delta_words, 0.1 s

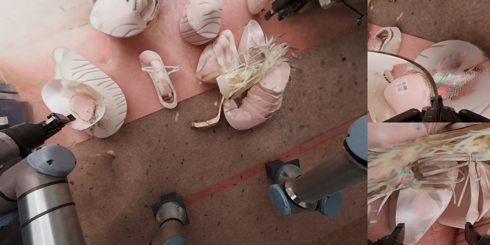R 428 585 341, -31 91 -27, -90 -38 -23, 87. L -337 566 -51, 32 90 28, -68 43 -60, 2. Camera 795, 12 98 -12, 99 -12 0

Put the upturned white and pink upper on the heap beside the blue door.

R tipaway 0 L left 58 down 32 away 23 cw 7 tipright 1 close 2
